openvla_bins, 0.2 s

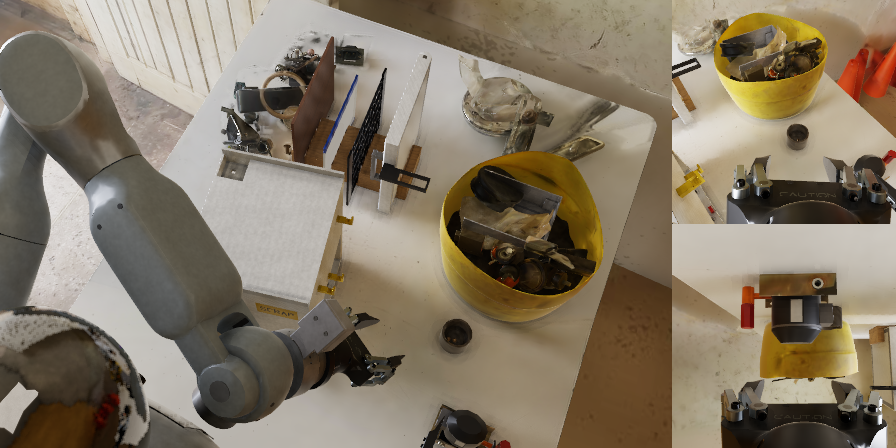R 183 291 1009, 42 -70 57, -90 -39 19, 75. L 70 157 983, 56 1 83, 55 74 -38, 60. Camera 1156, 0 -46 -89

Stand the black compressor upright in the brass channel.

128 126 123 133 131 127 193 128 128 128 128 128 128 152
